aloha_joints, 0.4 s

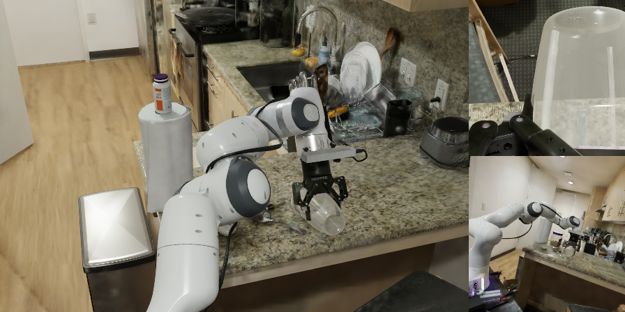R joints 12 53 -41 -55 6 75 -50, 606 -194 74, -53 -26 -81, -44 90 0, 81. Camera -545 -202 912, 85 19 -50, 21 -98 0
[0.217, 0.932, -0.714, -0.967, 0.103, 1.312, -0.869, 0.91]

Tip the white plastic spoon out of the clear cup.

[0.306, 0.762, -0.754, -1.294, 0.018, 1.456, -0.894, 0.46]
